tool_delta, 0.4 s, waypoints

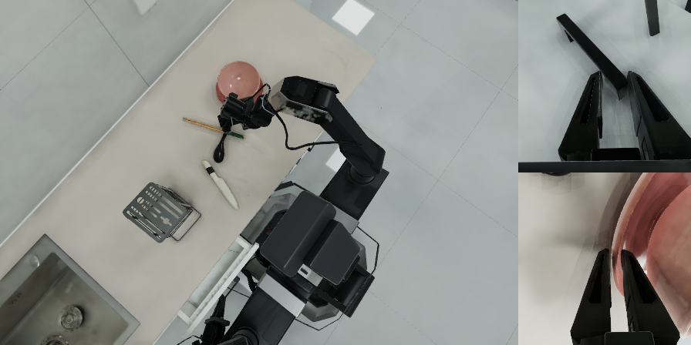R -47 972 427, -17 82 55, -23 -57 79, 6. L -134 1123 -246, 21 46 86, -47 82 -33, 20. Camera 995, 0 98 20, 100 0 0

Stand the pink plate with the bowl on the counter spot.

R476505478499494507494 L500500500500500500480
